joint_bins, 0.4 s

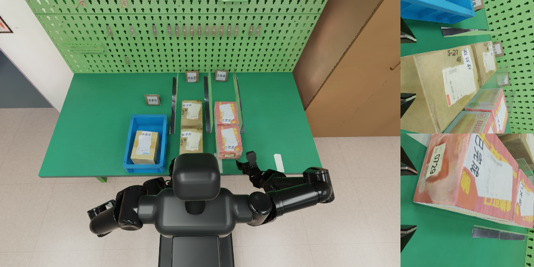R joints 99 -104 -34 -120 -73 -21 -35, 377 -290 67, 76 19 -62, 25 -97 1, 64. L joints 9 47 -50 -135 34 24 52, 346 84 123, 90 -19 -40, -26 -95 -14, 64. Camera -170 -5 1337, 50 -2 -86, -1 -100 1

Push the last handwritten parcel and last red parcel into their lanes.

156 86 112 124 115 101 63 173 135 84 116 175 102 93 142 173
